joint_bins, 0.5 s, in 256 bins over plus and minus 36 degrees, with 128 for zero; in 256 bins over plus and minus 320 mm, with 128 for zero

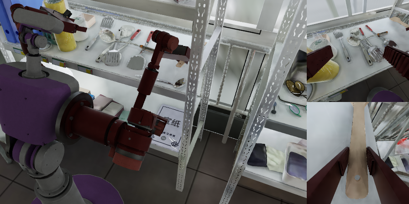R joints -31 103 94 -112 -27 106 -15, 723 -314 42, 60 -23 -76, -10 -97 21, 29. L joints 1 99 -57 -120 -14 126 -29, 578 179 204, 78 -26 -57, -35 -94 -5, 92. Base. Head 0 46. Camera -343 -620 867, 64 28 -71, 40 -92 0

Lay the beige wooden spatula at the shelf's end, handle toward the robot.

124 121 122 128 138 128 139 0 128 128 128 128 128 128 128 255 128 128 128 128 128
